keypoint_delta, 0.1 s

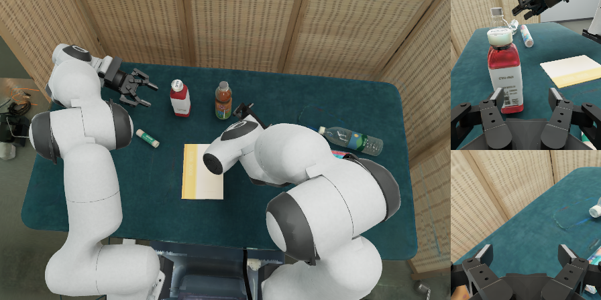R 132 1024 546, 47 50 72, 68 32 -67, 85. L -254 1057 642, 89 38 -26, -29 4 -96, 59. Camera 1188, 1 93 38, 100 -1 0

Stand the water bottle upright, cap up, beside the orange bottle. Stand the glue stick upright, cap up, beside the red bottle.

R543472493512525486490528468 L495483482484525503488523492
